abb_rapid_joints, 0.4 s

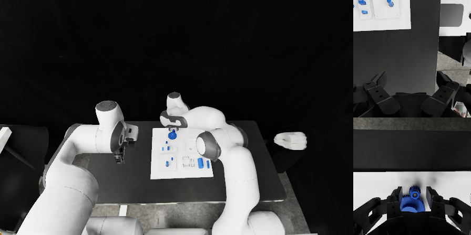R joints 8 52 16 -79 -16 129 -18, 685 4 35, -1 0 -100, 2 -100 0, 41. L joints 0 -40 -1 -153 0 112 45, 331 247 307, -2 1 -100, -100 1 2, 85. Camera -111 21 1093, 65 -3 -76, -2 -100 2
T_ROB_R: MoveAbsJ [8.2,52.5,15.8,-78.7,-16.1,128.7,-17.9], vmax, fine, tool0;
T_ROB_R: g_MoveTo 41.4;
T_ROB_L: MoveAbsJ [-0.2,-39.9,-0.9,-152.6,0.0,111.9,44.9], vmax, fine, tool0;
T_ROB_L: g_MoveTo 85.0;

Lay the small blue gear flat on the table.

T_ROB_R: MoveAbsJ [8.2,51.3,15.7,-80.3,-16.1,129.0,-17.8], vmax, fine, tool0;
T_ROB_R: g_MoveTo 41.3;
